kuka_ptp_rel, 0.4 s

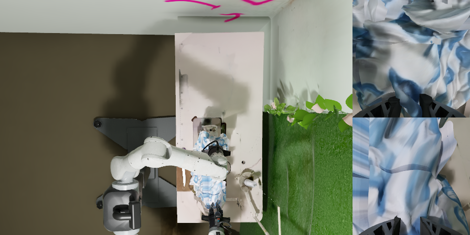R joints 25 -46 -19 -89 67 35 54, 460 -38 320, 5 60 -80, 99 -11 -1, 14. L joints -57 -68 68 -84 -47 21 -74, 462 288 336, 3 28 -96, -100 3 -2, 15. Camera 262 484 1988, 0 -3 -100, 100 -2 0

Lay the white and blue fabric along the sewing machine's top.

R: PTP_REL {A1 -5.25, A2 0.76, A3 2.43, A4 -0.74, A5 -1.20, A6 0.68, A7 -4.41}
R: GRIP(0.0)
L: PTP_REL {A1 4.00, A2 -1.87, A3 0.41, A4 4.25, A5 -0.40, A6 -2.99, A7 1.30}
L: GRIP(0.0)
